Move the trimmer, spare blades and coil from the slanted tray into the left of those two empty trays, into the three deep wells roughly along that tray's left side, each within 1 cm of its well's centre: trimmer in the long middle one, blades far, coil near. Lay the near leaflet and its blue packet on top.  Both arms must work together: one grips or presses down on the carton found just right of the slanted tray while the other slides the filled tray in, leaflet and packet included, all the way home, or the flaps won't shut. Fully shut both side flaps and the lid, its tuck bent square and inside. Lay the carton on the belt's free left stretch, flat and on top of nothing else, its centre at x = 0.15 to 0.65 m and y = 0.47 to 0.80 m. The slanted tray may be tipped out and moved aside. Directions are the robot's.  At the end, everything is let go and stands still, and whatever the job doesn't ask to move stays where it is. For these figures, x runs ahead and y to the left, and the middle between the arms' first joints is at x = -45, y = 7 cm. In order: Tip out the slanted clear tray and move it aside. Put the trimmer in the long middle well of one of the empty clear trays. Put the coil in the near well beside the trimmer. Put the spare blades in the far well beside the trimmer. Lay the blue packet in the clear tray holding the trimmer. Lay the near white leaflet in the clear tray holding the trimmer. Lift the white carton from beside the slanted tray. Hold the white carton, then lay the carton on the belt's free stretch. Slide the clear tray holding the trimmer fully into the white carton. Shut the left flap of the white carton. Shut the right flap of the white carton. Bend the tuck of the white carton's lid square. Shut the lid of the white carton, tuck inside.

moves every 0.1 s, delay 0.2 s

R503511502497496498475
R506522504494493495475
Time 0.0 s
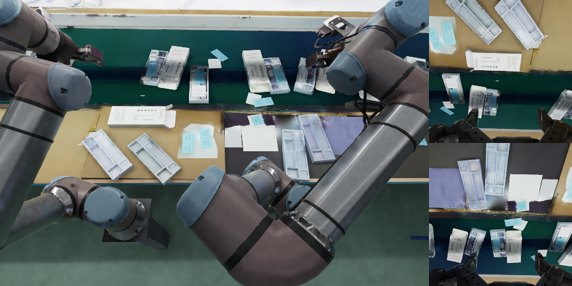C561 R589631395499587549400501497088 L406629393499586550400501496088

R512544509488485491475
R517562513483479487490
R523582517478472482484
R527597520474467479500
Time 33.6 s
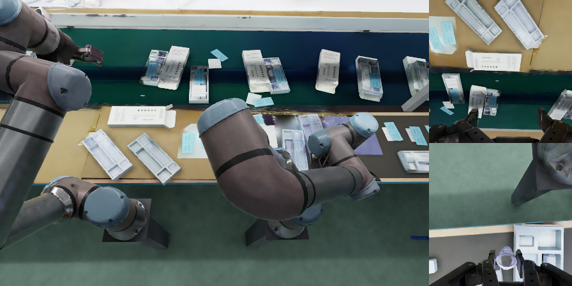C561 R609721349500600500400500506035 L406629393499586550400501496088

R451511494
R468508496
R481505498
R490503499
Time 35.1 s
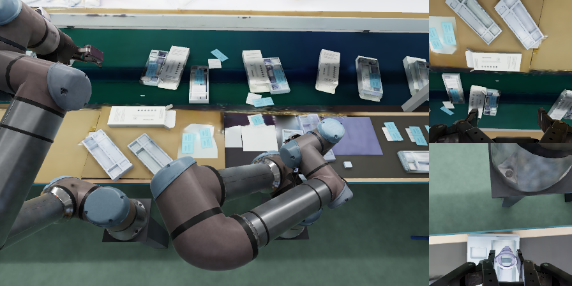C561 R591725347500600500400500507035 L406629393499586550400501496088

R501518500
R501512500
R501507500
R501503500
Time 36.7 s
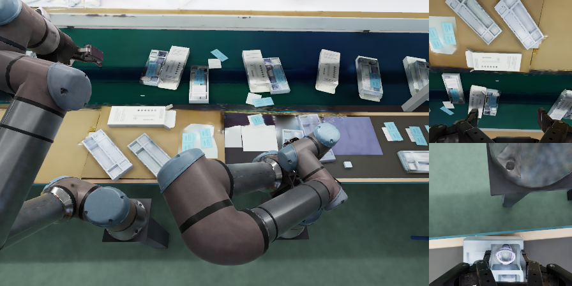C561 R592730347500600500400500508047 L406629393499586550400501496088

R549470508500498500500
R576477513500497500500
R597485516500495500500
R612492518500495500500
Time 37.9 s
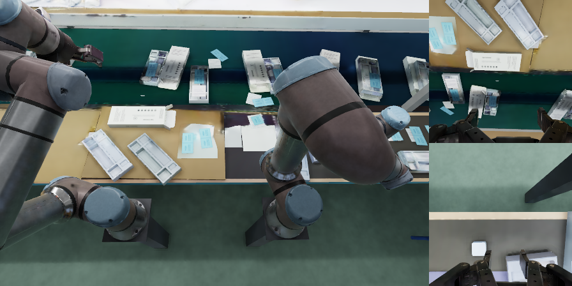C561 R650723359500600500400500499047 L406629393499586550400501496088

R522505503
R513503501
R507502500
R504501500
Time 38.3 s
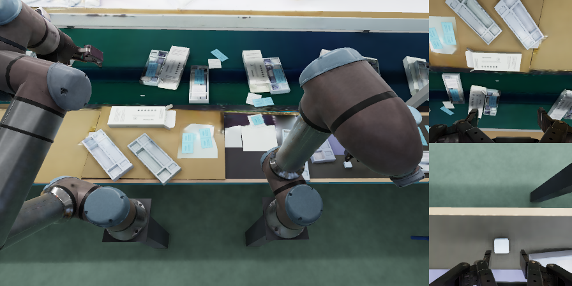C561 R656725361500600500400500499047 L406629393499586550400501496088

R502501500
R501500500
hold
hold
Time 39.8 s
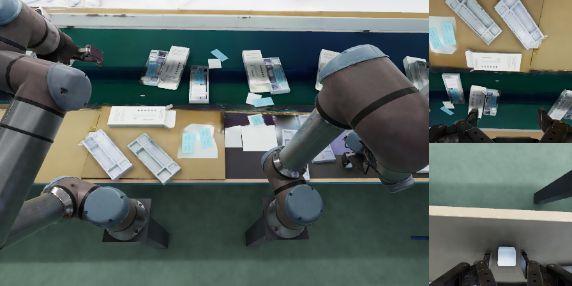C561 R657735359500600500400500495047 L406629393499586550400501496088

R499502500
hold
hold
hold
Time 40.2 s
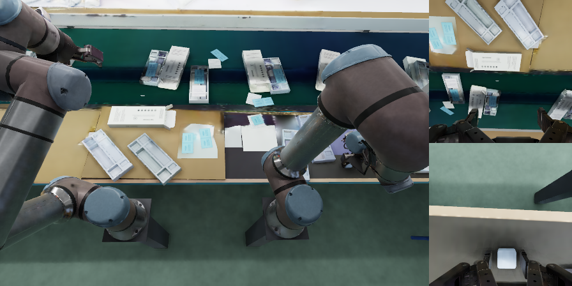C561 R657736359500600500400500495047 L406629393499586550400501496088

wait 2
R499500500500500500460
R499500500500500500460
R500499500500500500460
hold
R500498500500500500463
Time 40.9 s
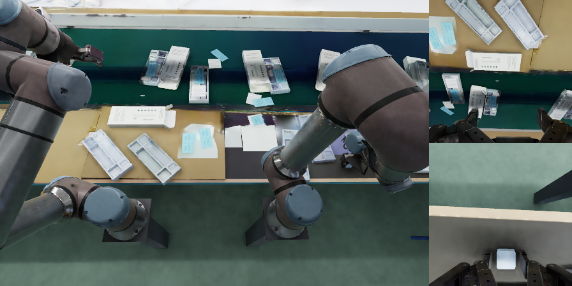C561 R657736359500600500400500495037 L406629393499586550400501496088

R500498500500500500472
R501488500500500500472
R501477500500500500472
R492460507
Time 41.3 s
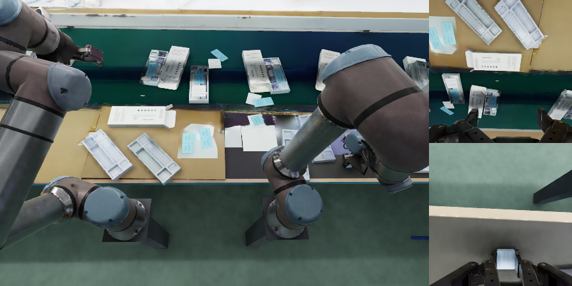C561 R657736359500600500400500495029 L406629393499586550400501496088

R482447513500501500490
R457454529500503500490
R436466542500505500490
R418480553500506500490
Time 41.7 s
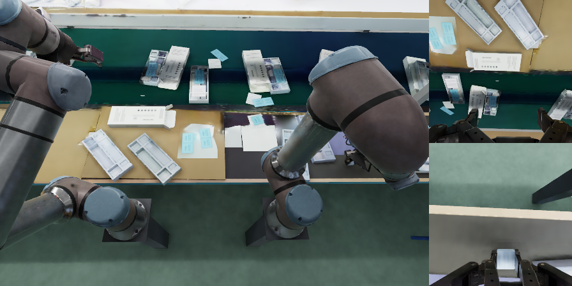C561 R654726361500600500400500495029 L406629393499586550400501496088

R406490560500507500490
R400496563500507500490
R398499564500507500490
R402502561500507500490
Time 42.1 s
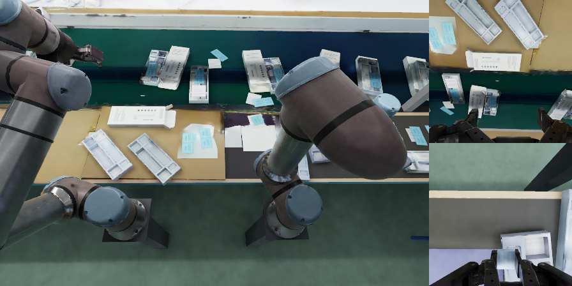C561 R634721373500600500400500500029 L406629393499586550400501496088

R406504558500506500490
R417507551500505500490
R429509545500504500490
R444510536
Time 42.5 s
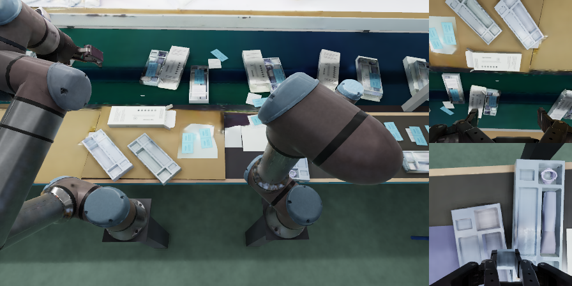C561 R608722388500600500400500506029 L406629393499586550400501496088

R457509528
R472507519
R483505512
R491503507
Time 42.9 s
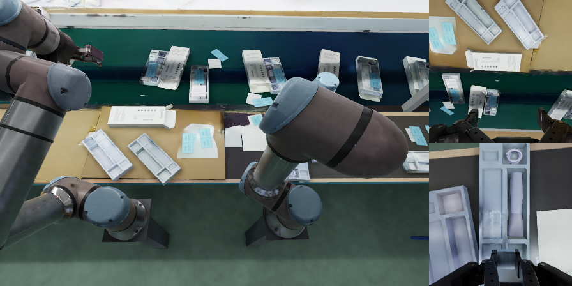C561 R597724395500600500400500508028 L406629393499586550400501496088

R496502503
R498501502
hold
hold
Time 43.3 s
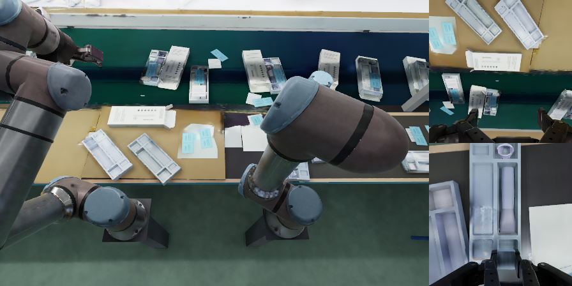C561 R595724396500600500400500508028 L406629393499586550400501496088

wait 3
R499507498
R497515497500499500490
R497520497
R496523497
R497518497
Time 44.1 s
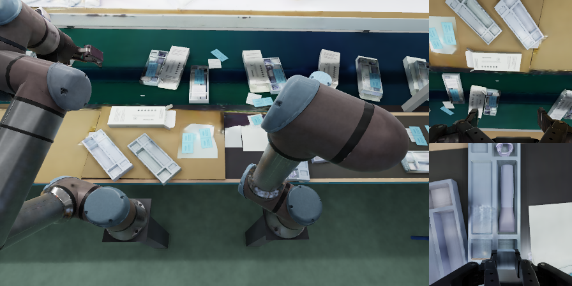C561 R595726396500600500400500508028 L406629393499586550400501496088

R497513498
R498508498
R499504499
R499502499
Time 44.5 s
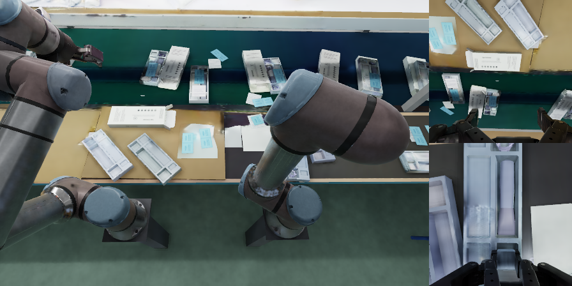C561 R594730396500600500400500507028 L406629393499586550400501496088

R499502499
hold
hold
hold
hold
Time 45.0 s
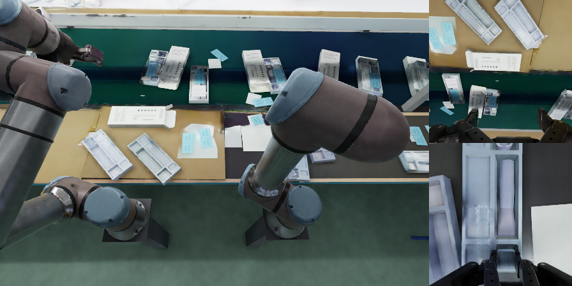C561 R594731396500600500400500507028 L406629393499586550400501496088

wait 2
R500499500500500500530
R500499500500500500530
R500499500500500500530
R500498500500500500530
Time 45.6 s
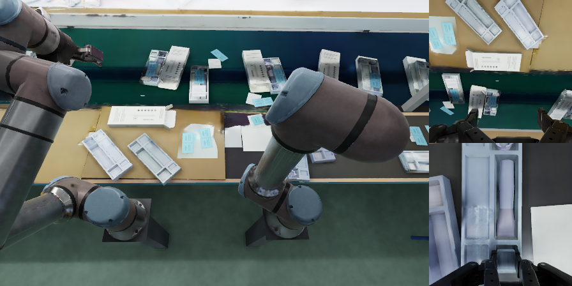C561 R594731396500600500400500507028 L406629393499586550400501496088

R500488502500501500528
R499478505500503500513
R495474519500515500500
R490474533500527500500
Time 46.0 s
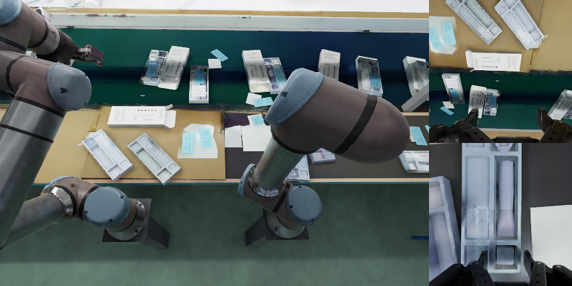C561 R594729396500600499400500508058 L406629393499586550400501496088

R486480547500540499500
R482487557500549499500
R480494563499554499500
R479497566499557499500
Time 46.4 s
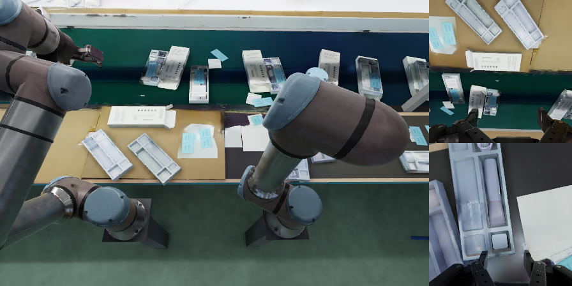C561 R591724404500600499405500531058 L406629393499586550400501496088

R478500568499558499500
R478501569499559499500
R477503572499557499500
R476505574499555499500
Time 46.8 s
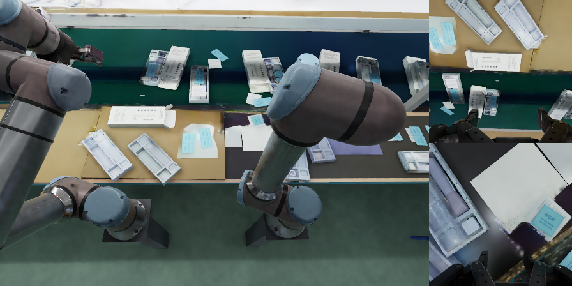C561 R585723421501600498434502575058 L406629393499586550400501496088

R477508570499545499500
R478510566499536500500
R482510553499526500500
R486510543499518500500
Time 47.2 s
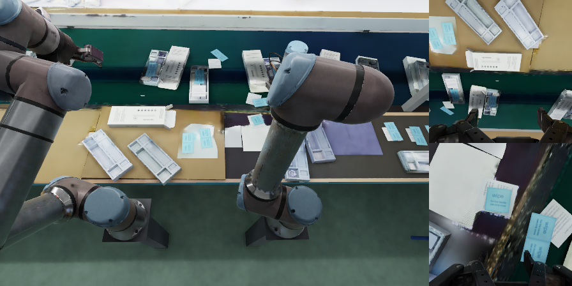C561 R580724436501600498465502594058 L406629393499586550400501496088

R490508529500511500500
R494506518500506500500
R496504510500503500500
R498502505
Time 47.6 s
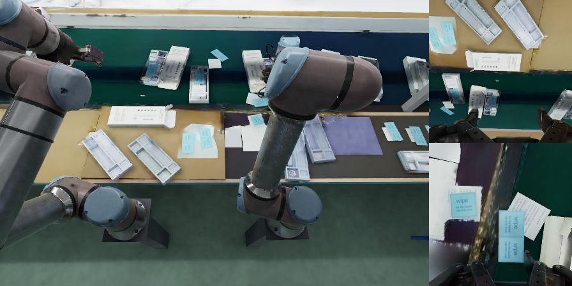C561 R576725446500600497479503598058 L406629393499586550400501496088

R499502502
hold
hold
hold
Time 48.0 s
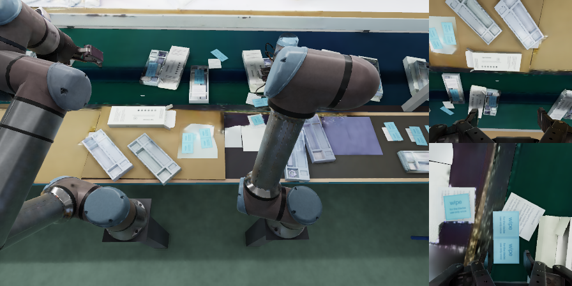C561 R576726447500600497480503598058 L406629393499586550400501496088

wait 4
R500509501
R500520501500498500500
R500525501
R500528500
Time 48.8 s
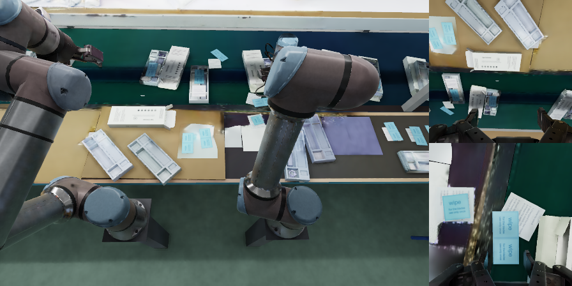C561 R576728447500600497480503598058 L406629393499586550400501496088

R500525500
R500522500
R500516499
R500510499
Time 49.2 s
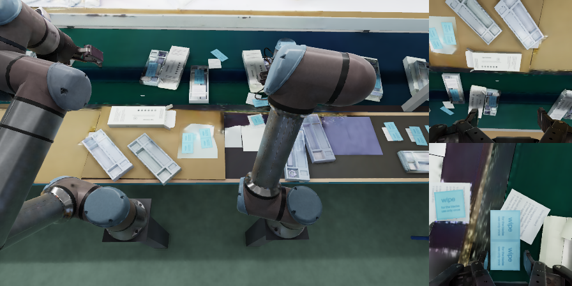C561 R576734448500600497479503598058 L406629393499586550400501496088

R500506499
R500503499
R500502499
hold
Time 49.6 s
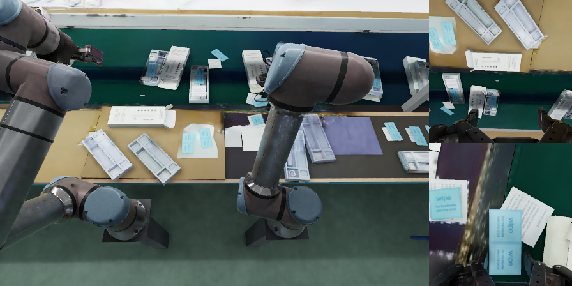C561 R576735448500600497478503598058 L406629393499586550400501496088

hold
hold
hold
hold
hold
R500500500
R500501500
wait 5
R500500500500499500480
R500500500500499500480
R500500500500499500480
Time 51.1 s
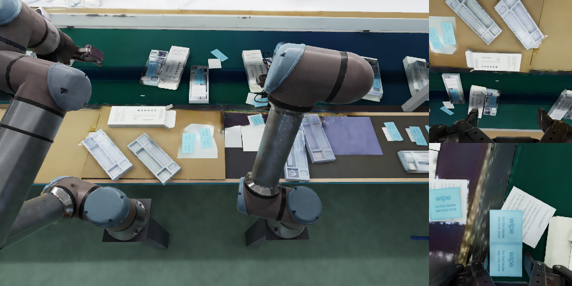C561 R576736447500600497478503598058 L406629393499586550400501496088

hold
R500500500500500500488
R499499500500500500488
R500499500500500500488
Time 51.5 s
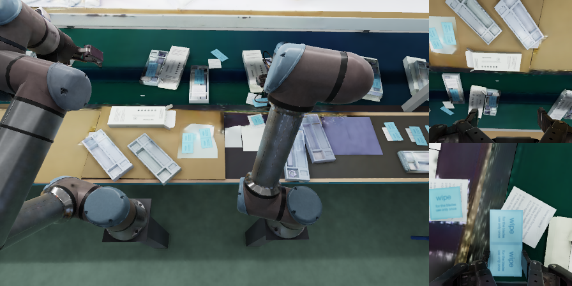C561 R576736447500600497478503597050 L406629393499586550400501496088

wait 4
R500495500
R500491500
R500479499
R500467499
R504460478501489500490
R508457457501478500490
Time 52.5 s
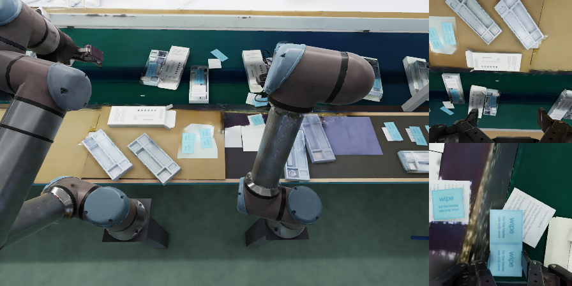C561 R576733447500600497478503597050 L406629393499586550400501496088

R513467427501464500490
R518478404501454501490
R520488388501447501490
R521494379501442501490
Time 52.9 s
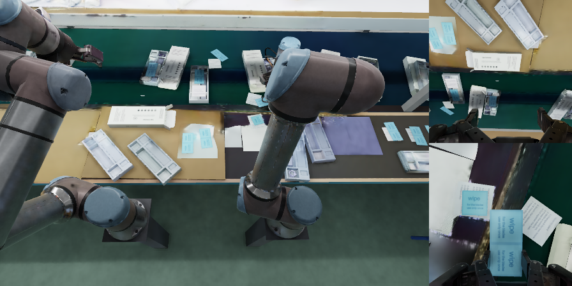C561 R578724435501600497458503591050 L406629393499586550400501496088

R521498375501440501490
R521500372501439501490
R520503377501442501490
R519504381501445501490
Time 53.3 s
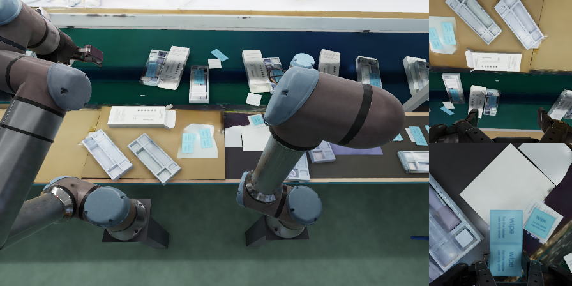C561 R584722406501600498421501561050 L406629393499586550400501496088

R516508395501455501490
R514511407501464501490
R510512428501474501490
R508511445501482500490
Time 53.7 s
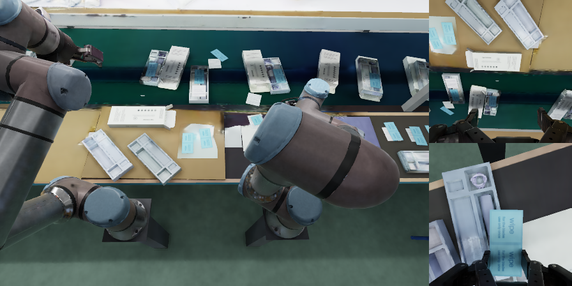C561 R590723379500600499402500522050 L406629393499586550400501496088

R505508464501489500490
R503506479500494500490
R501503489500497500490
R501502495
